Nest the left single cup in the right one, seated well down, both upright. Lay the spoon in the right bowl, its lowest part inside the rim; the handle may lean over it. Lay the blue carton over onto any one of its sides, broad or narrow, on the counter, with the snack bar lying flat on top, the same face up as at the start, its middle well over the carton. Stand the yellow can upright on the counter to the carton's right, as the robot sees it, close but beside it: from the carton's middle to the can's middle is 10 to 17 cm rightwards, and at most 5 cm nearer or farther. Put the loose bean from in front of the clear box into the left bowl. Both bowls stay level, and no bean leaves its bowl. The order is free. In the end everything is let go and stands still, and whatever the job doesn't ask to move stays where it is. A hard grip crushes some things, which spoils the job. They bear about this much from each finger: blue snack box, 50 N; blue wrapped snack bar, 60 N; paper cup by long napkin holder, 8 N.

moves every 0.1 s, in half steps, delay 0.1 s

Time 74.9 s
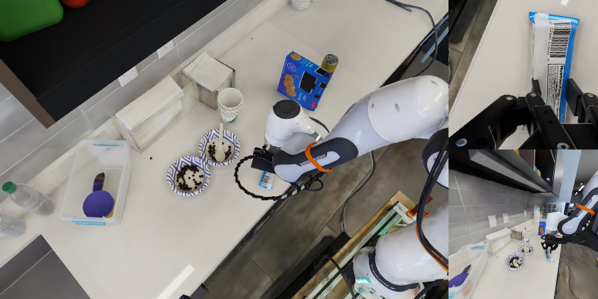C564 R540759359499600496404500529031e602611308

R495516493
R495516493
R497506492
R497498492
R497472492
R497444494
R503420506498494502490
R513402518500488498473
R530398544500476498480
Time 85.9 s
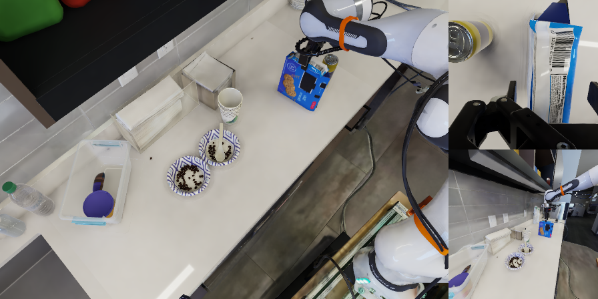C564 R573712438503600497438500421074e613622328

R532446464
R539444453
R550450435
R559458419
R569470405
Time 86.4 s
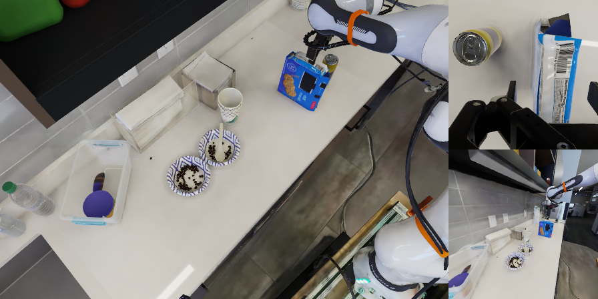C564 R579703436503600499438501421074e614618323

R576476396
R563484406
R549488419
R528496438
R515500455
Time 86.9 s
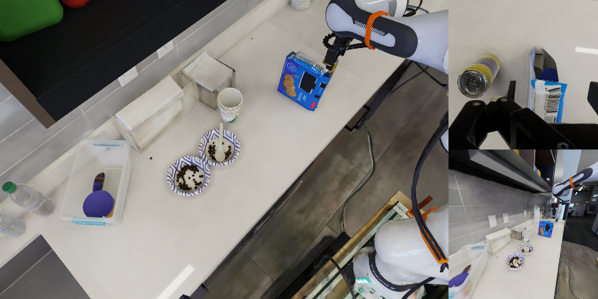C564 R589700426504600496439499421074e615612313

R506502466
R504502473
R504502475
R502502477
R505500479
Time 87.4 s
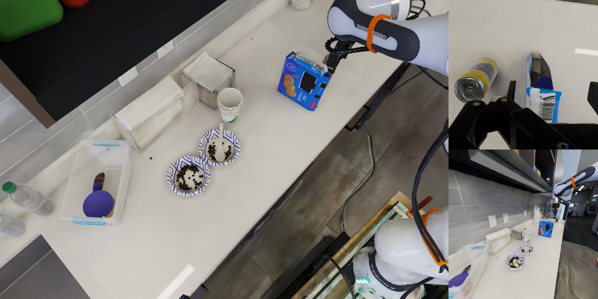C564 R590700423504600496438499421074e615611310

R502498486
R500498490
R497500496
hold
R497502505
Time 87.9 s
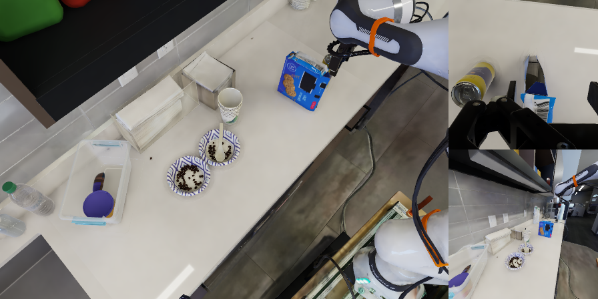C564 R591700421503600497438499422074e615609307

R497502505
R497500505
R497500505
R497500505
R497500505
R499502504
R499502504
R499502506
R499502504
R499500504
R499500504
